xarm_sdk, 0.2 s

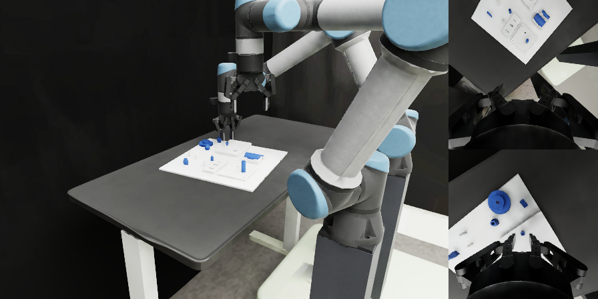R 615 -44 64, -1 0 -100, -45 -89 1, 33. L 326 254 288, -4 1 -100, -67 -74 2, 85. Camera -154 1055 527, 54 -76 -37, -81 -58 0
right.set_servo_cartesian([615.1, -44.1, 64.0, 179.7, 0.4, -27.0])
right.set_gripper_position(334)
left.set_servo_cartesian([326.1, 254.0, 287.7, 178.7, 2.0, -42.1])
left.set_gripper_position(849)

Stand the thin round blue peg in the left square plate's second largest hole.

right.set_servo_cartesian([618.0, -46.5, 64.2, 179.7, 0.3, -26.7])
right.set_gripper_position(332)
